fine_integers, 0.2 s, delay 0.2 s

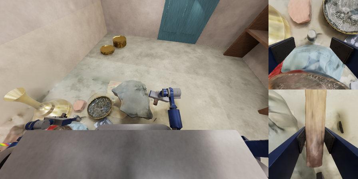R 533 -216 268, 40 -11 -91, -32 -95 -3, 36. L 384 587 151, 43 -5 -90, -13 -99 -1, 85. Base. Camera 120 -1 973, 59 -1 -81, 0 -100 1
53336,-21598,26773,29903,-5017,6624,3619,38415,58744,15097,30370,-1956,6958,8543,0,0,0

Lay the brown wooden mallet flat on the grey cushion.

53606,-19821,28049,29977,-4660,6744,0,38413,58727,15097,30372,-1959,6928,8600,1,-4,2
